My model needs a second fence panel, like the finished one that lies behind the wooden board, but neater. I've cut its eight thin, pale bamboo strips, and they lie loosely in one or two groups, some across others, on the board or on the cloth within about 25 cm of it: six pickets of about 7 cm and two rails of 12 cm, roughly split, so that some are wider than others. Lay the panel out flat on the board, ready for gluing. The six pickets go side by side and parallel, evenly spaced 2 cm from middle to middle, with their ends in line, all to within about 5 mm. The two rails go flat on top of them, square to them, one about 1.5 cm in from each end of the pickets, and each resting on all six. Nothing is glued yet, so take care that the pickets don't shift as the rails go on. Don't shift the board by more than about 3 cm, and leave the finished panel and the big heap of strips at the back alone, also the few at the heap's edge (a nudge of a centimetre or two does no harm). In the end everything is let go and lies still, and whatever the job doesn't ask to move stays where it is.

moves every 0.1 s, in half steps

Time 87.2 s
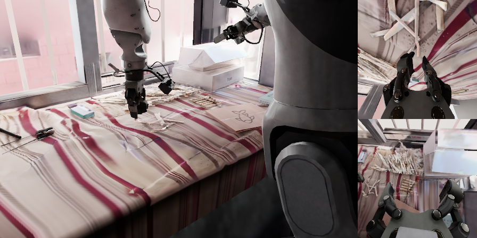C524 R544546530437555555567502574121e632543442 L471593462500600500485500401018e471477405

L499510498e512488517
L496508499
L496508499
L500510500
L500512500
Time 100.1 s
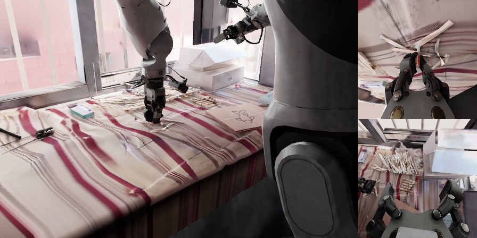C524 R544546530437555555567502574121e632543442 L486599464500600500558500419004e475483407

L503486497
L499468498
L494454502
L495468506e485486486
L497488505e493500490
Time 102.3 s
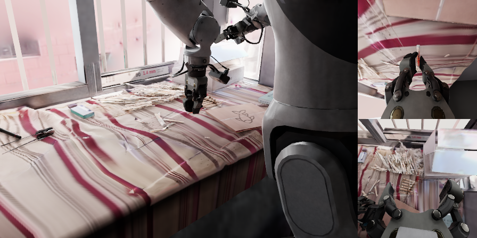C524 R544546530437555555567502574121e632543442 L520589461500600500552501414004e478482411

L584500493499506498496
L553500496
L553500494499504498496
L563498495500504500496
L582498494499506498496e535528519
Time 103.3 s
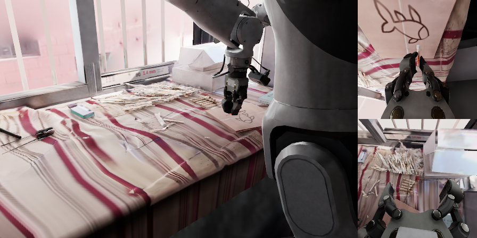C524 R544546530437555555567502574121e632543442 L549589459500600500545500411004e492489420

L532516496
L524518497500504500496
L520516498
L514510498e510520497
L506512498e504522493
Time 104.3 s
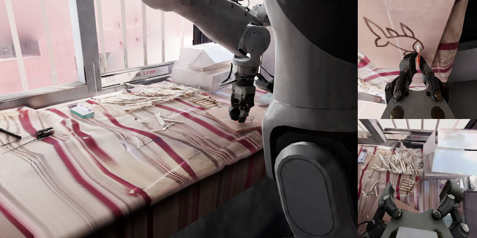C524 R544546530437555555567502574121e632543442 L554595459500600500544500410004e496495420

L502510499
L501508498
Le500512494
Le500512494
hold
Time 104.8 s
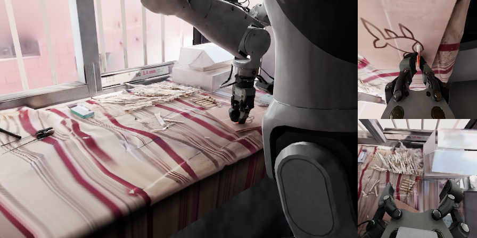C524 R544546530437555555567502574121e632543442 L554596459500600500543500410004e496496419

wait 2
L500498500
hold
L500498500500500500514
L500498500500502500506
hold
L497498503
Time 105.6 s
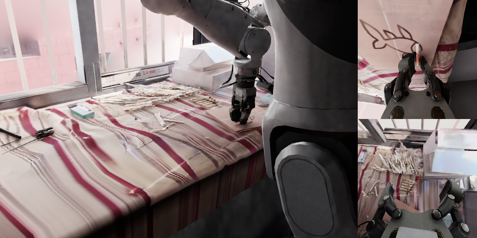C524 R544546530437555555567502574121e632543442 L554596458501600500543499410010e496496419

L497498503
hold
hold
L498488501
L500476500
L476466503500514500508
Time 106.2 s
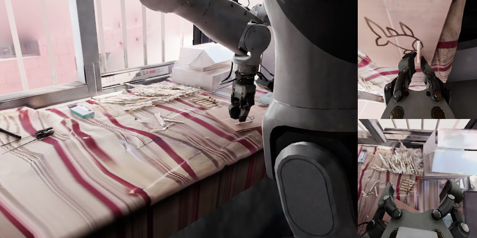C524 R544546530437555555567502574121e632543442 L553593458500600500540500408011e494495419

L447460506500528500508
L426474512502526499506e452472479
L426492512502522499500e457484476
L429500507500520500500
L457498503500512500500
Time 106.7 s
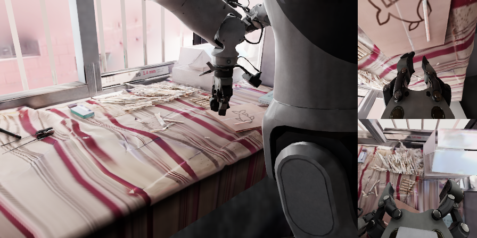C524 R544546530437555555567502574121e632543442 L537589460501600500520500402017e485488415

L453500504501512502500
L442500503500520500500
L423500507500522500500
L451500505500512500500
L453500504499512502500
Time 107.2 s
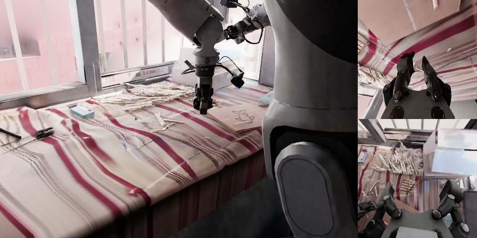C524 R544546530437555555567502574121e632543442 L524589461501600500504500400017e479484411

L443502505498520501500
L421502510501520502500
L451500505501510502500
L455500503500512500500
L443500505499520498500
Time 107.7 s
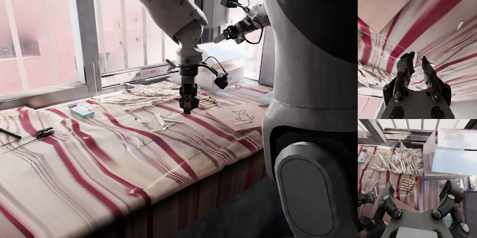C524 R544546530437555555567502574121e632543442 L510589463501600500487500401017e476481409

L420500506501520502500e489464497
L453500502501510502500e502460512
L449498503499514504500
L441500506498522501500
L423500507501522502500
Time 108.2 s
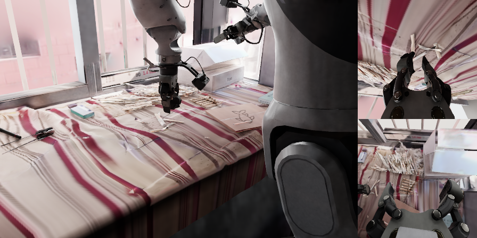C524 R544546530437555555567502574121e632543442 L495589465501600500471500404017e474475409

L451500503501510502500e509470514
L457500503498512501500e515466521
L453500504498522501500
L443500505501520504500
L467500502501512502500
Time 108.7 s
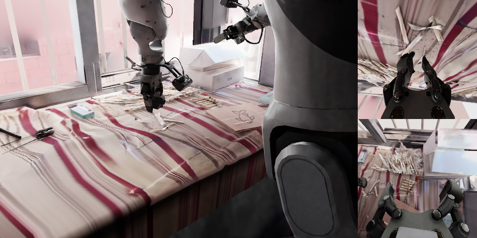C524 R544546530437555555567502574121e632543442 L483589465501600500458500409017e476470411

L477502501498514501500
L480504502498518501500e515490516
L476504503501516502500e515490514
L480502502501512502500
L483502499498510501500
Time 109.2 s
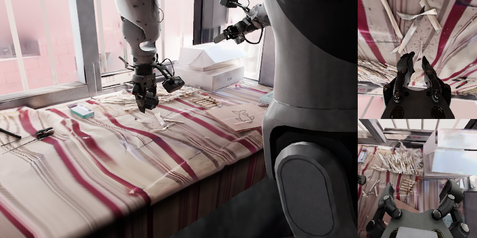C524 R544546530437555555567502574121e632543442 L477590466501600500447500415017e478469413

L494500500498506501500
L494504502501510502500
L494508502500516500500
L493510498498520501500
L493510498500516500500
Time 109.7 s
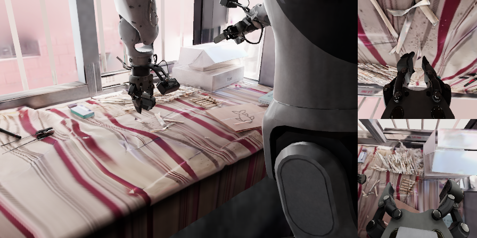C524 R544546530437555555567502574121e632543442 L475591467500600500437500422017e479469414

L499506498500508500500
L501504498
hold
L504502499
L503502497
L501502498
hold
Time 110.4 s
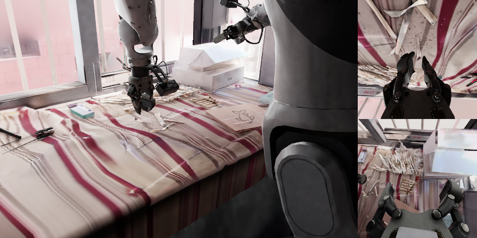C524 R544546530437555555567502574121e632543442 L475591466500600500435500424017e479470414

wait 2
L501516498
L502530493
L502532493
L501528498
L501520502
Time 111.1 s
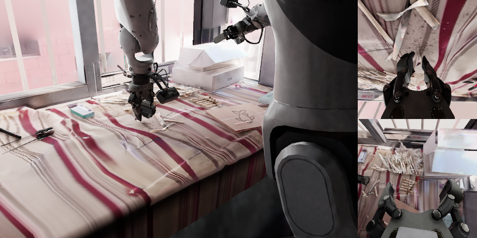C524 R544546530437555555567502574121e632543442 L475597466500600500435500424017e480474415

L500516500
L498510501
L500508500
L500506500
L501506498
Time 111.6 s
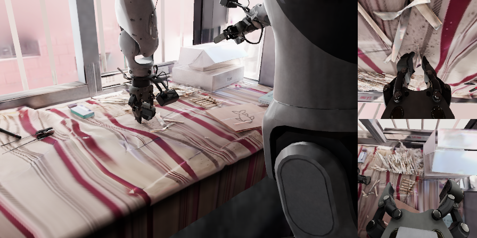C524 R544546530437555555567502574121e632543442 L475599466500600500436500424017e481476415

L501506498500502500482
L501506498500502500482
L500506494498500501492
L498504494
L498504494
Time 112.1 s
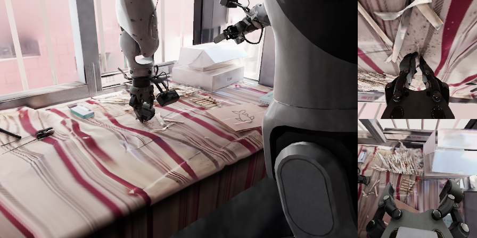C524 R544546530437555555567502574121e632543442 L475599466500600500435500424004e481476415

L498504494
L498496494
L498486494
L499468496
L496454501
L497468505
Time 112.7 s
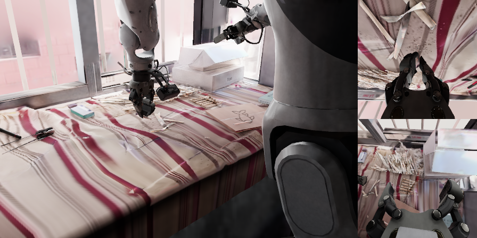C524 R544546530437555555567502574121e632543442 L475594465500600499435499424004e479471414

L497488505
hold
hold
L525484499499484498497
L547470498499470498497
L568476504502470499497
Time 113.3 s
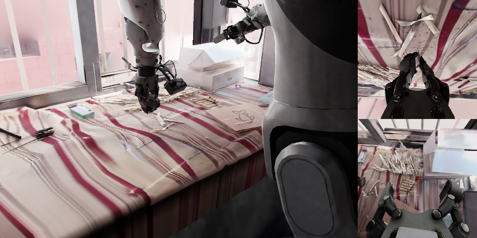C524 R544546530437555555567502574121e632543442 L481590465499600499446499416004e478469414

L575490504502474499497
L571498499501478498497
L568500498501478498497
L573500499501476498497
L571500499499478496497e517500516
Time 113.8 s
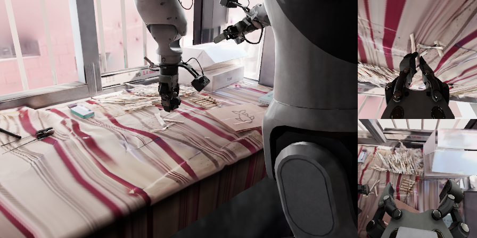C524 R544546530437555555567502574121e632543442 L498589465500600500467500406004e479470414

L570500497499478498497e524496522
L567498500501478502497
L566498498500480500497
L571500499499478498497
L575500498499476498497
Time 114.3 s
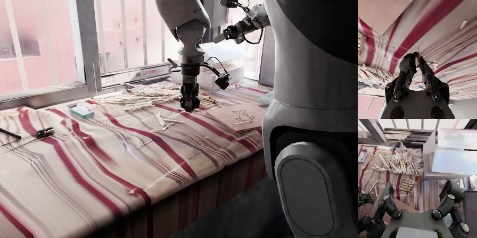C524 R544546530437555555567502574121e632543442 L515589465500600500488500401004e484472418

L571500499499480498497
L570500497499480498497
L573500499500476500497
L570498497500478500497
L570498497499478498497
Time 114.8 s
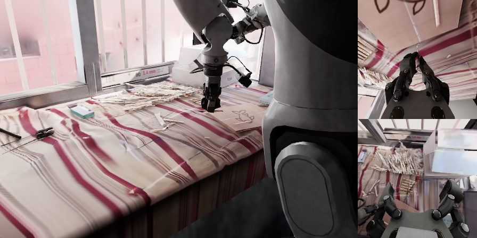C524 R544546530437555555567502574121e632543442 L532589464500600500509500400004e490476422

L573500499499476498497
L570500497499480498497
L566500498500478500497e520538504
L558500499500474500497e517542501
L557502495501478496497
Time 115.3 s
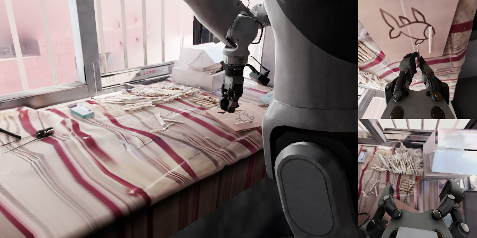C524 R544546530437555555567502574121e632543442 L547589464500600500531500405004e496483424

L541510498501480498497
L529516499499482498497
L523516499498484499497
L516514499500486500497e508534491
L512508498500490500497e501532491
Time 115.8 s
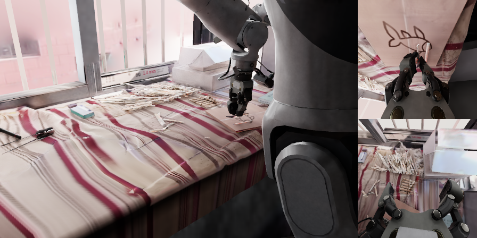C524 R544546530437555555567502574121e632543442 L553593464500600500544500410004e499489424

L508510498
L501512502
L500514500
L502510499
L500508500e500520492
